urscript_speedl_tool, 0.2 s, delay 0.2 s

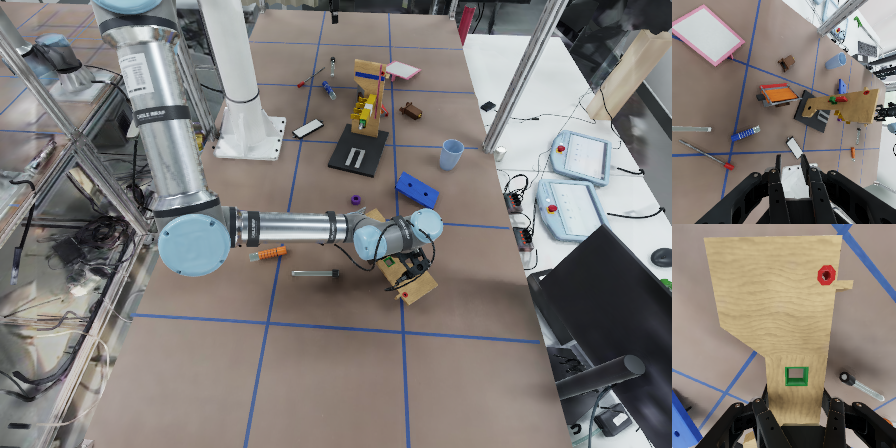R 140 928 542, -22 93 30, -83 -2 -56, 71. L -3 663 1467, 6 89 -45, 12 -46 -88, 33. Camera 1008, 0 82 58, 100 0 0

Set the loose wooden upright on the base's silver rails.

speedl(in_tool([-0.172, -0.089, -0.031, 0.45, 0.38, -0.86]), a=5) # right
rq_move(165) # right
speedl(in_tool([0.000, 0.000, 0.000, 0.00, 0.00, 0.00]), a=5) # left
rq_move(160) # left
